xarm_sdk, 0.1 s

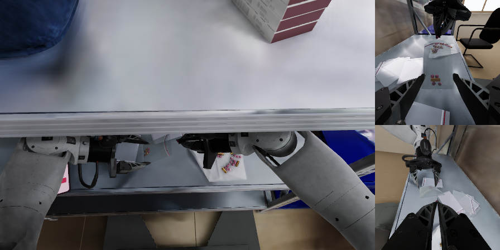R 366 4 98, 22 79 -57, 98 -16 15, 6. L 356 106 42, 10 -89 -45, -99 -11 1, 67. Camera 116 7 668, 47 -4 -88, -3 -100 3
right.set_servo_cartesian([366.0, 4.0, 98.2, 165.3, -54.2, 92.5])
right.set_gripper_position(62)
left.set_servo_cartesian([355.5, 105.9, 42.4, 178.6, -63.1, -82.1])
left.set_gripper_position(688)

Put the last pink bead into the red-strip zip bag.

right.set_servo_cartesian([366.7, 14.4, 99.9, 164.0, -54.5, 94.1])
right.set_gripper_position(18)
left.set_servo_cartesian([355.5, 105.9, 42.4, 178.6, -63.1, -82.2])
left.set_gripper_position(551)
